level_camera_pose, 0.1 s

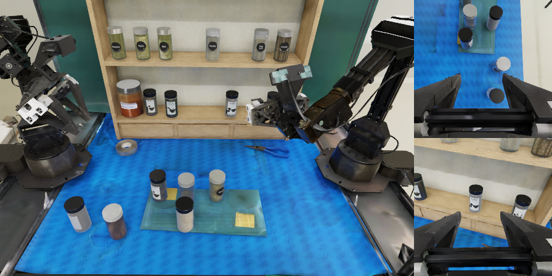R 161 345 650, -25 17 96, 96 -10 26, 53. L -269 323 489, 62 78 -7, 0 -10 -100, 53. Camera 603, 1 59 81, 100 -2 0
R540586412475517596596490526053 L433581372562578493500490400053

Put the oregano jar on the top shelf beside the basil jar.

R537592404466517593593490536054 L429588367559581501504498400054
